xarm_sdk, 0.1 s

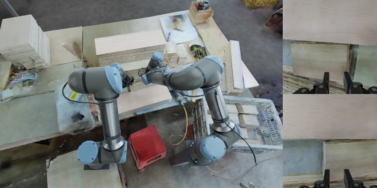R 628 -6 114, -9 28 -96, -30 91 29, 25. L 587 132 118, 9 -28 -96, -31 91 -29, 25. Camera -111 49 1242, 47 -1 -88, -3 -100 0
right.set_servo_cartesian([628.4, -6.3, 113.6, 162.9, 0.1, -161.6])
right.set_gripper_position(245)
left.set_servo_cartesian([587.3, 131.6, 118.0, -163.0, -0.1, -161.4])
left.set_gripper_position(247)

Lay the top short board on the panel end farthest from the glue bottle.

right.set_servo_cartesian([628.4, -1.7, 102.9, 162.8, 0.2, -161.6])
right.set_gripper_position(248)
left.set_servo_cartesian([587.4, 131.5, 103.8, -163.0, -0.2, -161.8])
left.set_gripper_position(245)
